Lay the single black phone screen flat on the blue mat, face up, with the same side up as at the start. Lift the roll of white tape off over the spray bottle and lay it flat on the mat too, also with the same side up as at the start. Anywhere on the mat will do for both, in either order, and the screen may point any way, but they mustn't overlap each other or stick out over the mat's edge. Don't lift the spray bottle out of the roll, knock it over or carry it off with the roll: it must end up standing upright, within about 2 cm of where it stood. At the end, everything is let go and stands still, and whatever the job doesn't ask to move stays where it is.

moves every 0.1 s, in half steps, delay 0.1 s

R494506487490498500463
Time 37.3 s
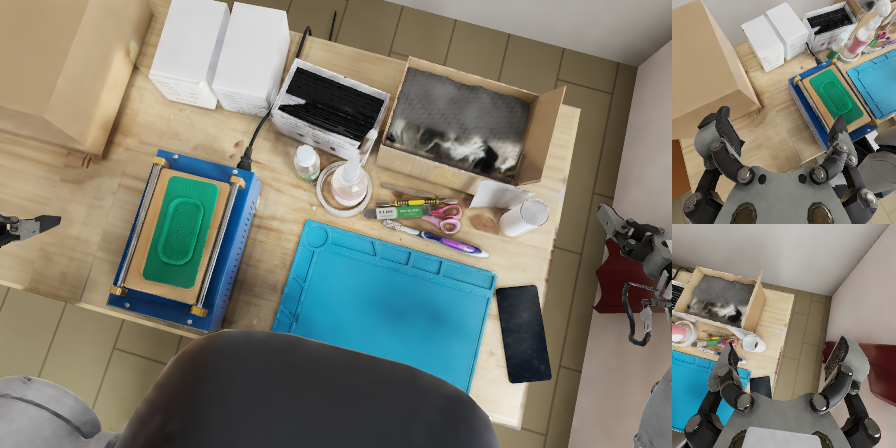C580 R602668285504558581600500495122e588680173 L398666292551560562576502435121e379668188

R488512476482498499463
R482512465473496499474e553446479
R476514457467494498493e565428475
R481520450462494494500
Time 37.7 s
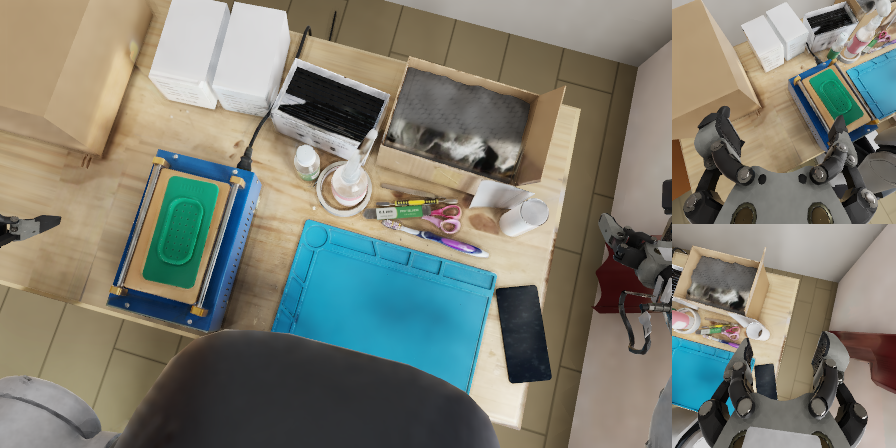C580 R599671280501570572600502497086e593675172 L398666292551560562576502435121e379668188

R477520451463494496500
R477518451463494496500e569380476
R483518448462494492500e562370481
R487520447460494493500
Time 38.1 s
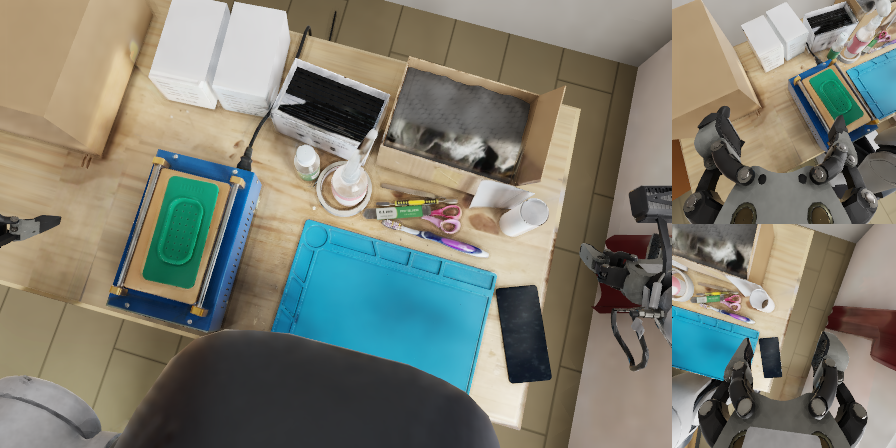C580 R593676270499586551600501501085e605656168 L398666292551560562576502435121e379668188

R485518450462494494500
R486516452463496496500e525400516
R486514452463496496500e517410513
R487518447467496498500e511418514
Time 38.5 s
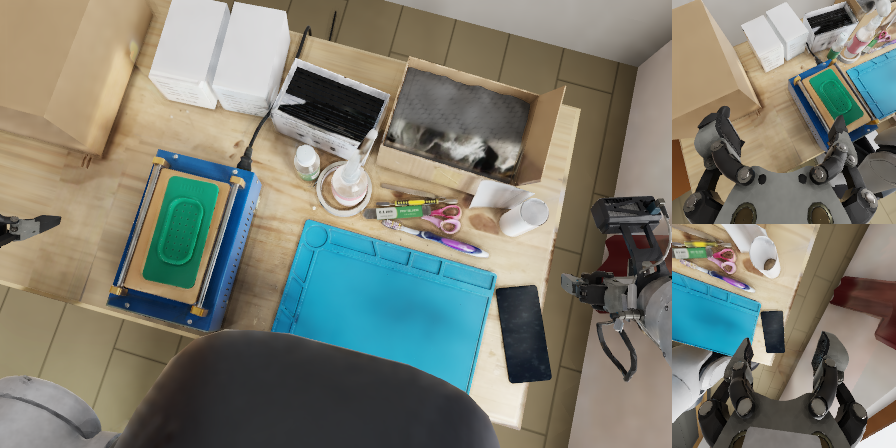C580 R588681261498596528600500506085e612638169 L398666292551560562576502435121e379668188

R493510457471500497500e509422519
R489516447463500496500e507408527
R488538439461500497500e505422528
R488558429459500495500e504434526
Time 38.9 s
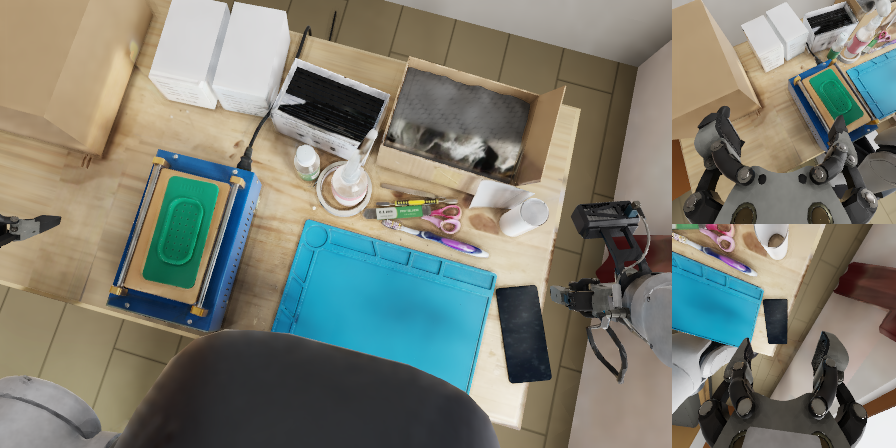C580 R585684257497599517600501509085e613631172 L398666292551560562576502435121e379668188

R495552436464502494500e503444518
R498566441473504495500e501460508
R499578449483504495500e500478498
R495578460491500497500
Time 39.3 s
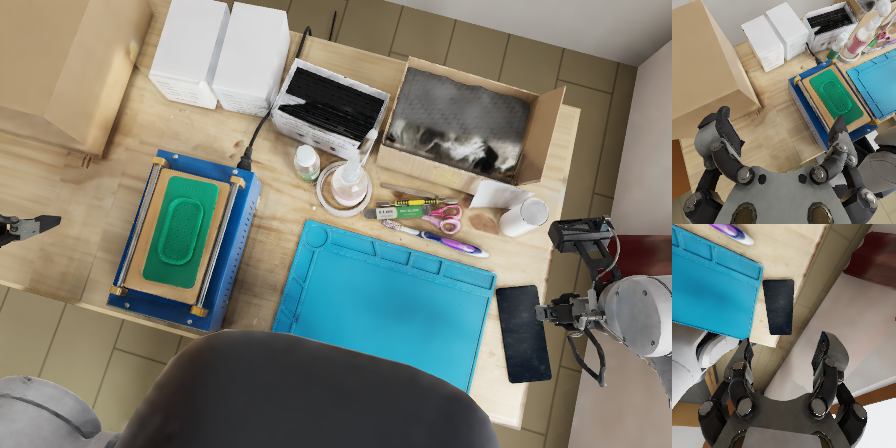C580 R583694249499600502600501508085e614625175 L398666292551560562576502435121e379668188

R491570473
R491560481
R490554479
R491544483
